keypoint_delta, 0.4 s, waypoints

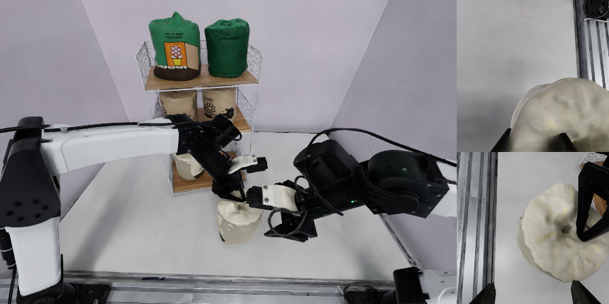R 98 386 216, -59 79 16, 5 -16 99, 66. L 44 422 306, 59 79 -18, 0 -22 -98, 38. Camera 590, 1 66 76, 100 -2 0

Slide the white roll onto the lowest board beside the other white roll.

R486495497498500497491491505 L500500500500501504500499496
